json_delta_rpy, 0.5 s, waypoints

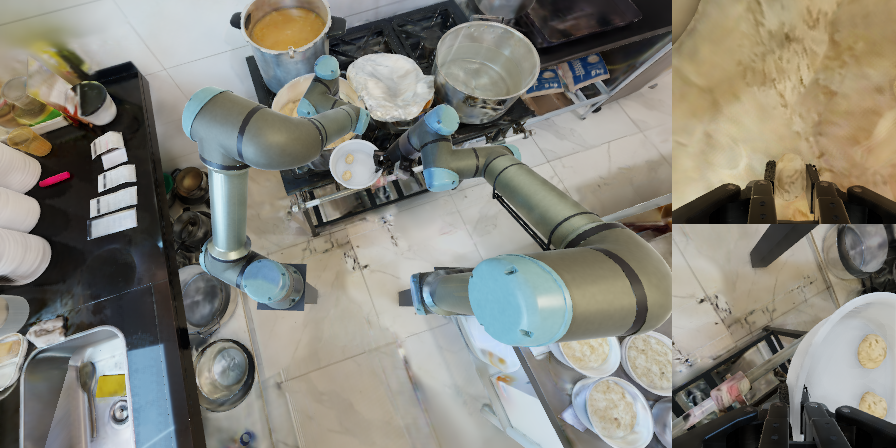R 388 -23 140, 7 39 -92, 14 91 40, 9. L 674 157 18, 13 1 -99, -76 64 -9, 26. Camera -69 90 986, 29 3 -96, 3 -100 -3

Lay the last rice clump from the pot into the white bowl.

{"right": {"position": {"x": 0.0, "y": 0.1, "z": 0.2}}, "left": {"position": {"x": -1.8, "y": -0.3, "z": 12.0}, "rotation": {"roll": -0.1, "pitch": 0.4, "yaw": 0.0}, "grip": 0.27}}
